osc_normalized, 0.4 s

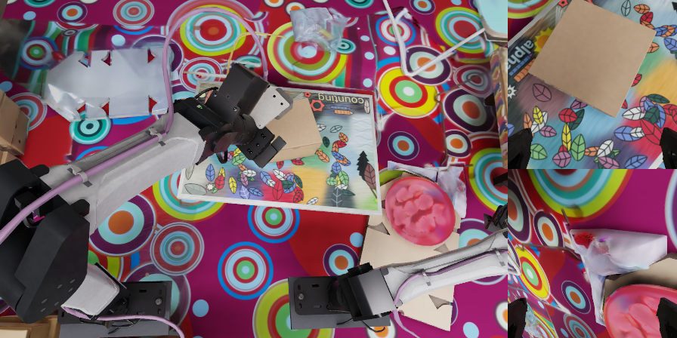R 222 -709 147, 57 -18 -80, -75 29 -60, 89. L 322 -66 343, 37 -47 -80, -78 -62 0, 89. Camera 1 1 944, 37 -7 -93, -3 -100 7

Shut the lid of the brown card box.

[0.003, 0.001, 0.013, -0.004, 0.000, 0.004, -1.00, 0.003, -0.004, 0.000, -0.008, 0.002, -0.004, -1.00]
